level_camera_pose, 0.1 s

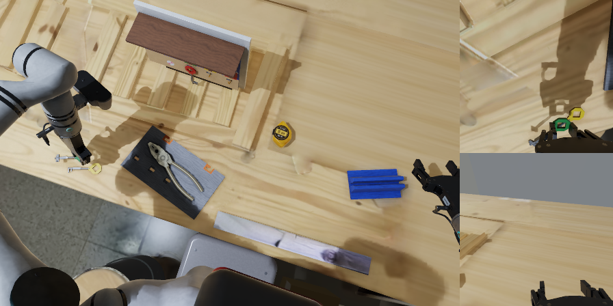R 443 636 115, 7 58 81, 100 -4 -6, 64. L -386 751 165, -23 93 -27, 74 -1 -67, 28. Camera 794, 0 97 22, 100 0 0
R611659279507558581600496494064 L404688291477593473574499433028

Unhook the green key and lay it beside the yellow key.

L401689290472591470572499431015
